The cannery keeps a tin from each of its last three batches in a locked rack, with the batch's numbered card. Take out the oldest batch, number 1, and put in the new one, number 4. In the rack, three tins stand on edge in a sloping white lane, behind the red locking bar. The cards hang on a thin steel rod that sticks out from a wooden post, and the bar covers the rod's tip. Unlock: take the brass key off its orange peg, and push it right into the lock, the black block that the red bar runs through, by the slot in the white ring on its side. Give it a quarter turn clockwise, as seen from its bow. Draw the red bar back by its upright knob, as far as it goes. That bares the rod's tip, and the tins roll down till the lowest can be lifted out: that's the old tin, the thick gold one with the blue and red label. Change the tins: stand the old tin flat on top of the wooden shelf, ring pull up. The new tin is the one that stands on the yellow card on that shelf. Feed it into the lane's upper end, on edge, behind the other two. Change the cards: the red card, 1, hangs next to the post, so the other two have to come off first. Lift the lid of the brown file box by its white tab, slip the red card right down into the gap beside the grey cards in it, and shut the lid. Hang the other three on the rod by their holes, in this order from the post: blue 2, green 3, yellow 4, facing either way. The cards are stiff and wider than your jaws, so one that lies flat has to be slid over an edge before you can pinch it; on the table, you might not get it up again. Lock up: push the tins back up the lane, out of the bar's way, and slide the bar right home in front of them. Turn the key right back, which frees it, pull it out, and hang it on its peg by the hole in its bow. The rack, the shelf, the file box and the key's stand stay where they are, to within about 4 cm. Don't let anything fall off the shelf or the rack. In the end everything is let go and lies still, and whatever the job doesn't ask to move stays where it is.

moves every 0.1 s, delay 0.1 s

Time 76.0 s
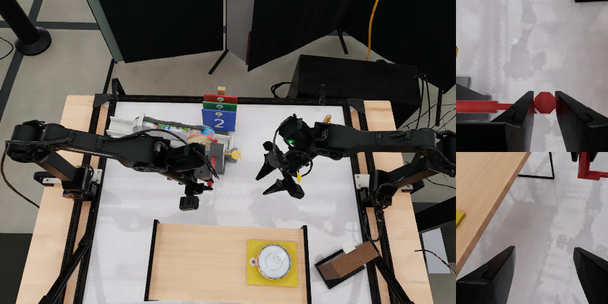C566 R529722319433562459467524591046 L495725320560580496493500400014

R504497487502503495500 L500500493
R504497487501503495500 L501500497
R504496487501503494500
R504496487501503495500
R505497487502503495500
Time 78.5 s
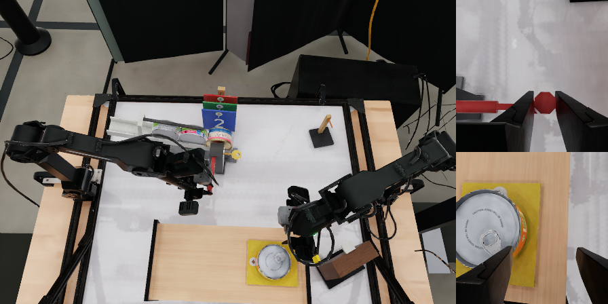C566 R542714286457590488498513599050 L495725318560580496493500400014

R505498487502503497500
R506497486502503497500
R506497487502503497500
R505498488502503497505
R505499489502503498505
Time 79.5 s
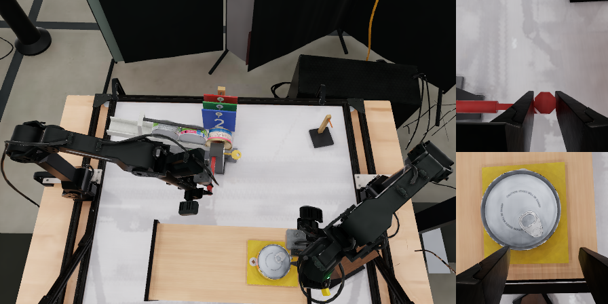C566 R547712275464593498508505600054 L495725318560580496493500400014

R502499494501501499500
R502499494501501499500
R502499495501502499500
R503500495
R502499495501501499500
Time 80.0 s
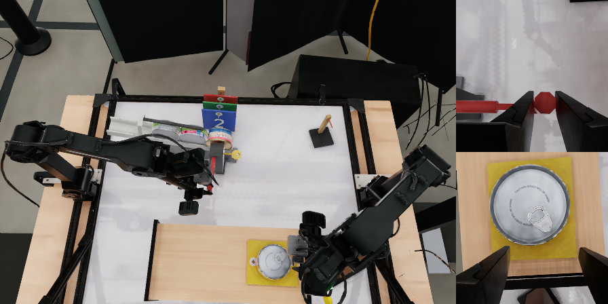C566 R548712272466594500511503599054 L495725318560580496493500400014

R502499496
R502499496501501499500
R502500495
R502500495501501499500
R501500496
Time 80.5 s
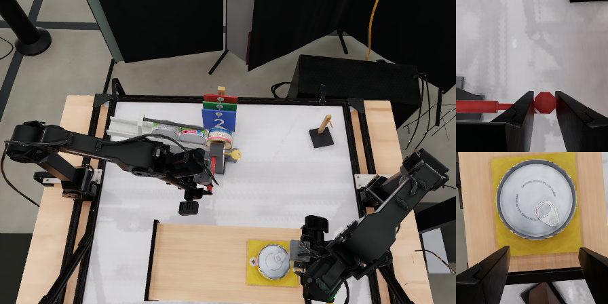C566 R549711270467594502512502599054 L495725318560580496493500400014

R501499497500501499500
R502499496
R502499496501501499500
R502500497
R501500498
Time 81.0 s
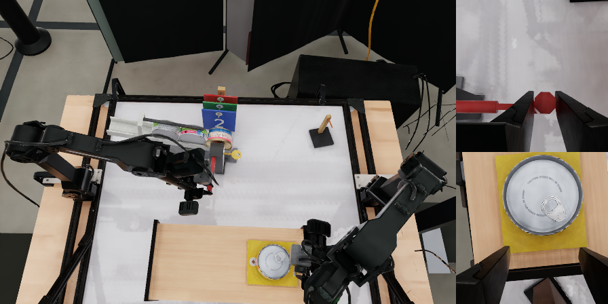C566 R549711268468595504514501599054 L495725318560580496493500400014

hold
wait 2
R499506500 L500499500500500500523
R497512500 L500499500500500500523
R497515500 L501500500500500500519
R497515500
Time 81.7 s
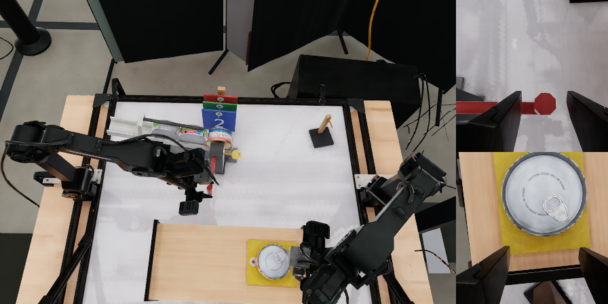C566 R549714268469595504514500599054 L495725318560580496493500400034

R498513500 L496495500
R498513500 L492490501
R498512501 L491488501
R498512500 L490488501
R499511500 L491489500
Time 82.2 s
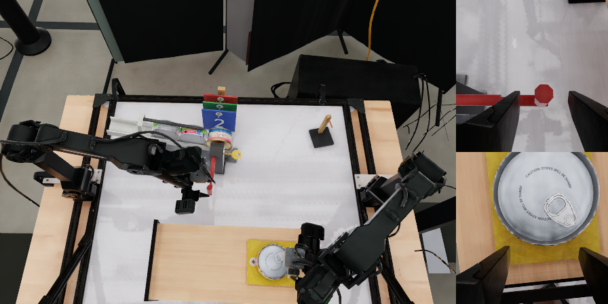C566 R548720268468595504514500599054 L492722318560580496493500400036

R496510501 L495493500
R492511502 L498497500
R492509501 L495495500502504496500
R494507501 L491491500505507492500
R492504503 L492493499507509491500
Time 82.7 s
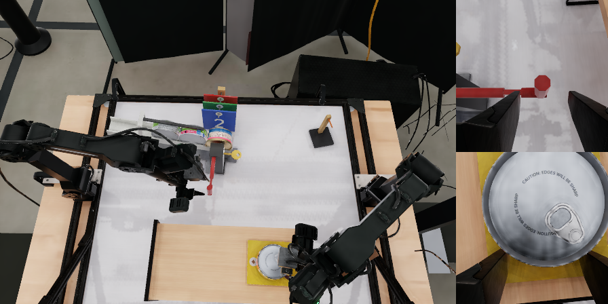C566 R545725269468595504514500599054 L490718318562578495490502401036

R489502505 L495497498506509491500
R487501505 L496499499505509491500
R487500505 L497498499507510489505
R487499505 L497499498509512488505
R487499506 L496500497509513487505
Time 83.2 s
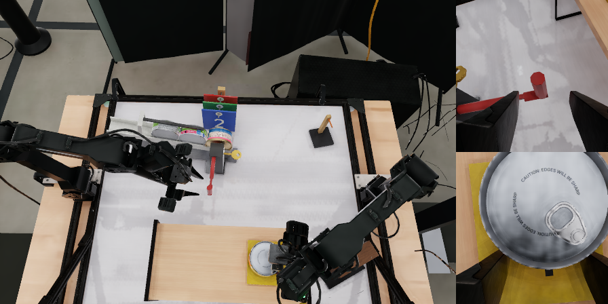C566 R540726271469595504514500599054 L487717317574567492475516405039

R488500505 L496501498509513487500
R488500505 L496501498509513486500
R487500505 L496500498509513486500
R487500506 L496500497509513486500
R488500505 L496500497509513487500
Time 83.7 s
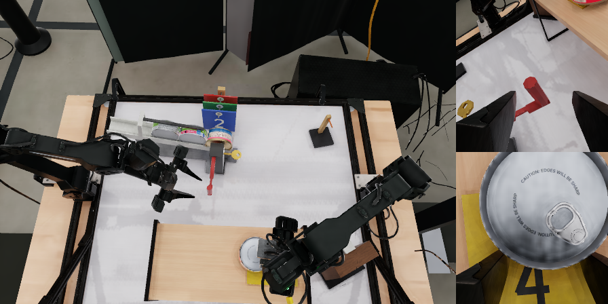C566 R533726274469595504514500599054 L486717316584551482460537416042

R488500506 L496501498510513487505
R487499505 L496501498510513487505
R487499506 L496500497509513486505
R488500505 L496500497509512486500
R488500505 L495500497509512486500
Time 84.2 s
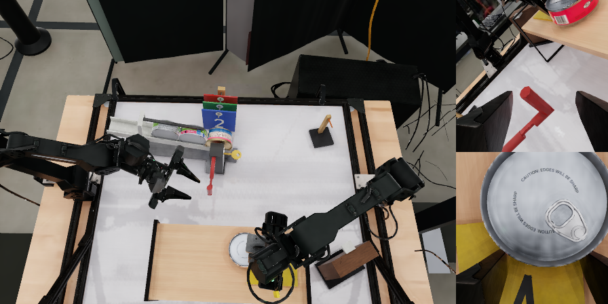C566 R527726276469595504514501599055 L484717315589534469454559433048

R487500506 L495500497510513486500
R488500506 L496501497510513486500
R489500505 L496502497510513487500
R488500505500500501500 L495502498510512487505
R487500505 L495501497510512486505
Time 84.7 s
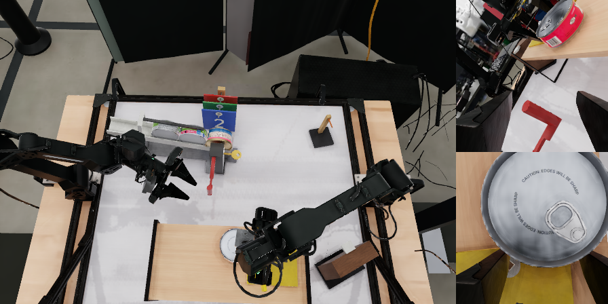C566 R521726279469595504514501599055 L482717314586519453458578454050

R487500506 L495501497509512486505
R488499506 L495501497509513487500
R488499506 L495501498510513487500
R487500506 L495501498510512486500
R487500506 L495501497510512486500
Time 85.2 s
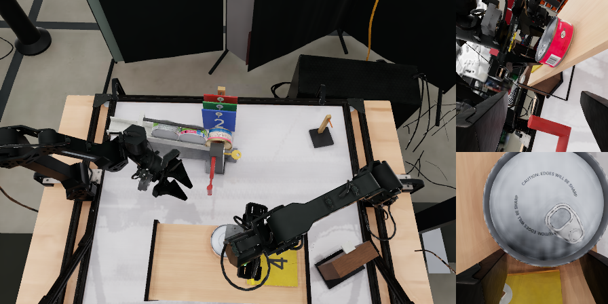C566 R515726282468595504514501599055 L480717313578508437471592475055

R489500505 L495501497510512486500
R488500505 L495501498509512486506
R487499505 L496501498509512486506
R488499505 L496500498508511488500
R489500505 L496500498508509489500
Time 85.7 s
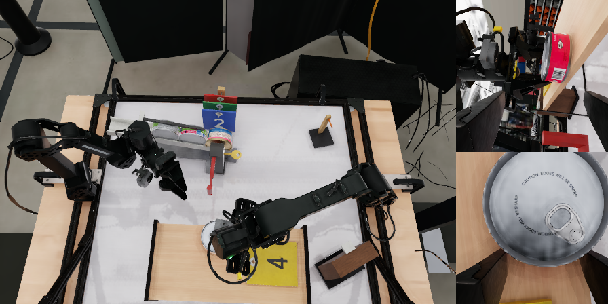C566 R508726285468595504514501599055 L478717312564501423491599494061

R488500506 L498501499504505494500
R487500506
R487499506
R488500505
R493500503
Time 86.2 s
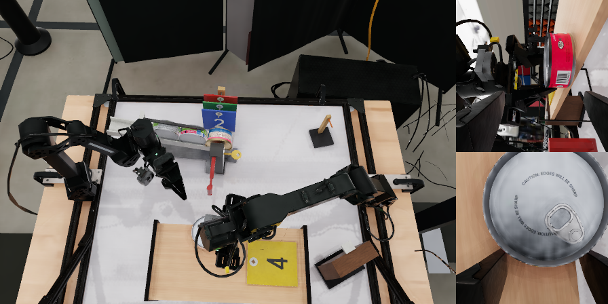C566 R502726287468595503514501599055 L477718311559500419498600499061

R498500501
hold
R502497500
R504494500501500500500
R505492499
R504492499
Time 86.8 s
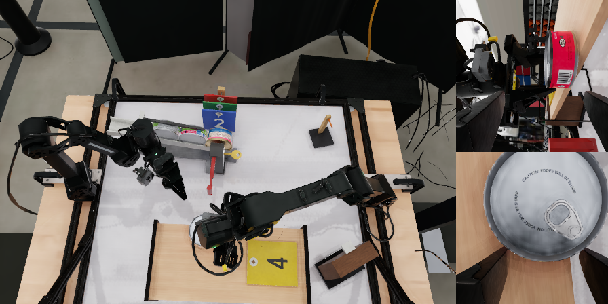C566 R502725288469595504514501599055 L477717311559500419498600499061

R503493499
R503494500
R503494500
R503495499500500501500
R503495499
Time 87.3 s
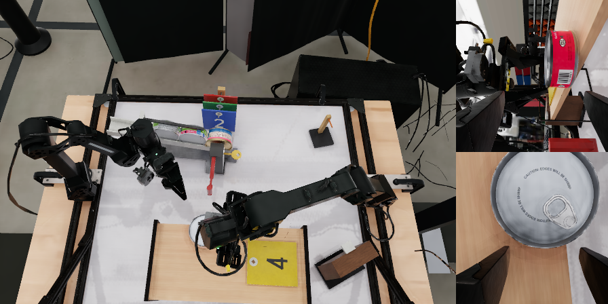C566 R503722288468595504514500599055 L477717311559500419498600499061

R503495499
R502495500
R502495500
R502496500
R503496499
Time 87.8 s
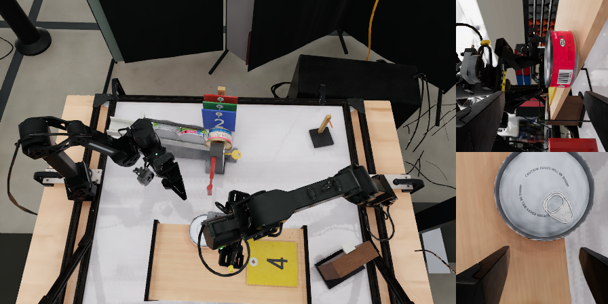C566 R504719288468595504514500599055 L477717311559500419498600499061

R503495500
R503496500
R503495499500500501500
R501497500
hold
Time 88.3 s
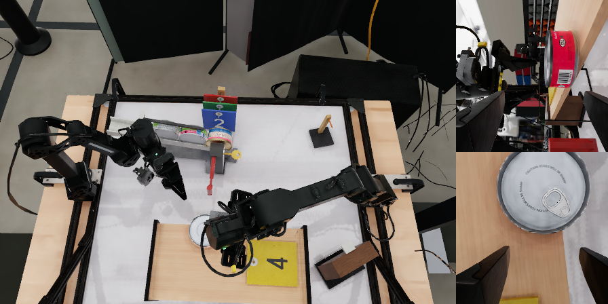C566 R506717287467594504514500599055 L477717311559500419498600499061

hold
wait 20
R501500505 L504502496
R501501512500500501500 L508506493
R501501515500500502500 L510508492
R500501514 L509507492
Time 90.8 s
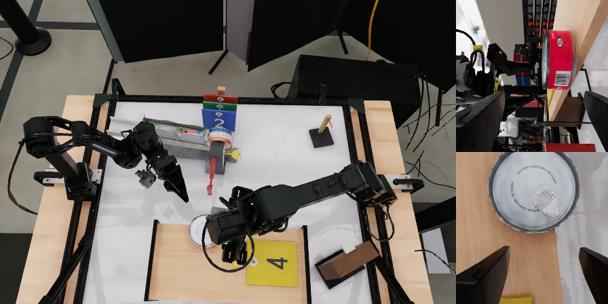C566 R506717290466594504514500599055 L479719309559501419498600499061

R501501514500499502500 L508506493
R501501514 L508507493
R501501515500500502500 L509506493
R501500515500500502500 L509506493
R501501514500499502500 L508506493
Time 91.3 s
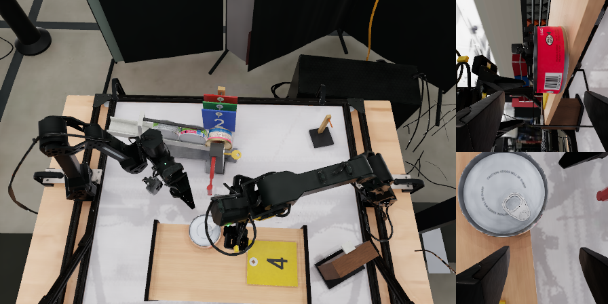C566 R506717298463593504514501599055 L483723306559501419498600500061

R500501514500499502500 L504504496
R501502514500500502500 L501501499
R501501514500500503500
R501501514
R501501514500499502500
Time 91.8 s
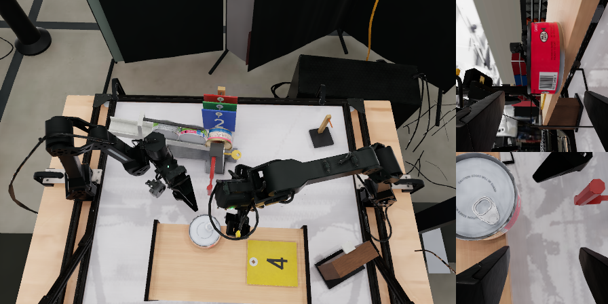C566 R507718305459591504513502599055 L485724305559501419498600500061

R501501514500499502500
R502502515500499503500
R501502514
R501502514500500503500
R501502514500500503500
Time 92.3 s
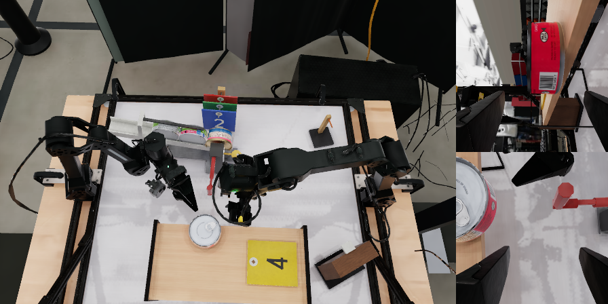C566 R507718312456590503512503599055 L485724305559501419498600500061

R501502514500500503500
R501501514500500503500
R502502514500499503500
R502502514501499503500
R501502514501499503500
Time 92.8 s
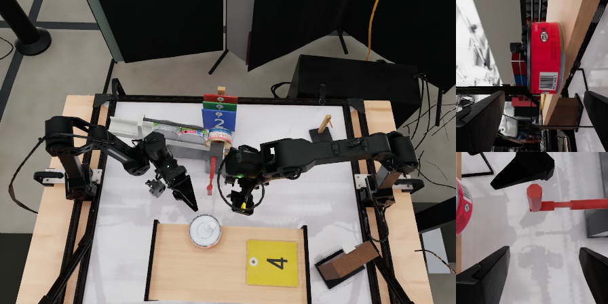C566 R508719319451587503511503599055 L485724305559501419498600500061

R501502514500500503500
R502503513500500503500
R502502514500499504500
R501502514501499504500
R501502513501499503500
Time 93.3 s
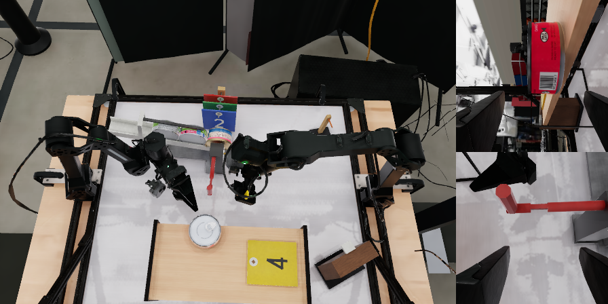C566 R508720327446584503510504599055 L485724305559501419498600500061

R502502514500500503500
R502502514500500504500
R502502514501499504500
R502503514501499503500
R502503514500500503500
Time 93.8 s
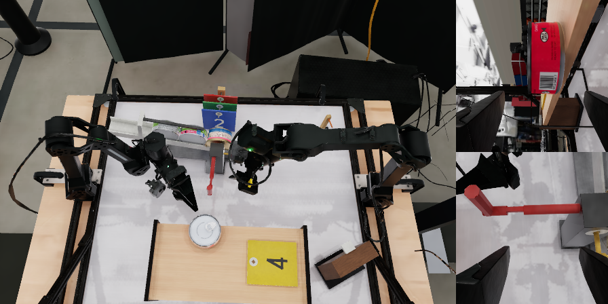C566 R509721334441581503510503599055 L485724305559501419498600500061

R502502514500500504500
R502502514501499504500
R502502514501499504500
R502502513501500504500
R502502514501500504500
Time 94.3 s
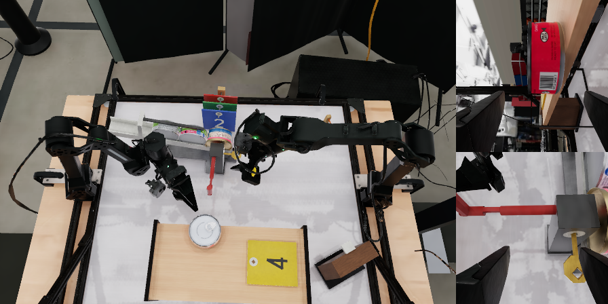C566 R510723341436577503509503600055 L485724305559501419498600500061

R502503514501500503500
R502502514501499503500
R502502514501499504500
R502502514501500504500
R502502512501500504500
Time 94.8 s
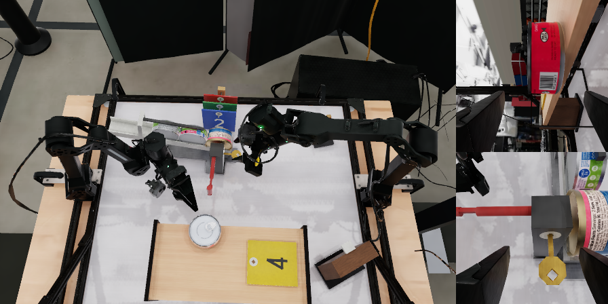C566 R511724348431572504508503600055 L485724305559501419498600500061

R502502512501500503500
R501501508
R501500508500500502500
R501501508500500503500
R502502509501499503500
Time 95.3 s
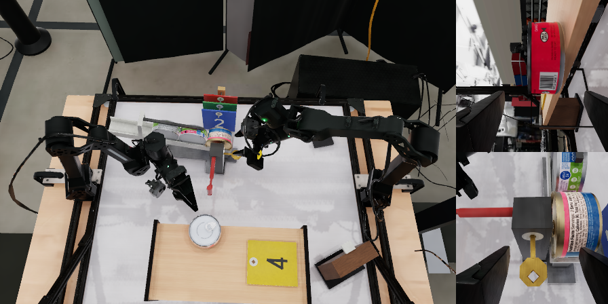C566 R511724353428569505509502600055 L485724305559501419498600500061

R502501508
R501501506501500502500
R501501505
R501501505500500502500
R501500505
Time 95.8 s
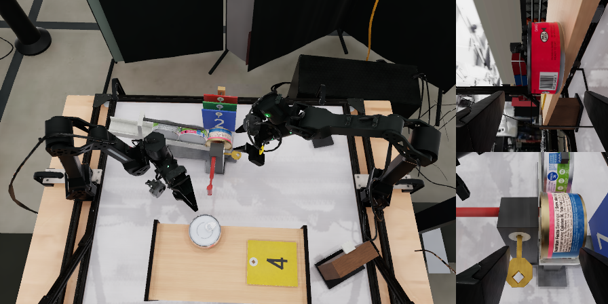C566 R512725356425566505508501600055 L485724305559501419498600500061

R500500504
R500501504500500501500
R501501504500500502500
R501501505
R501501504501500502500
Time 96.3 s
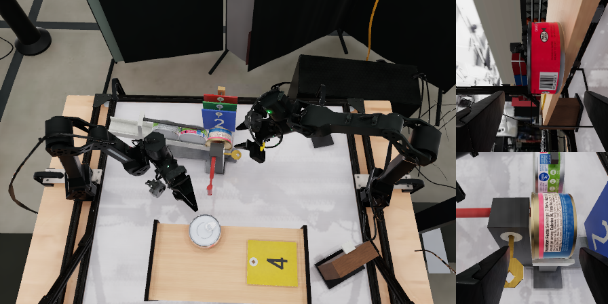C566 R512725359424564505508502600055 L485724305559501419498600500061

R501500505
R501501505
R500500504500499502500
R501501504
R501501502
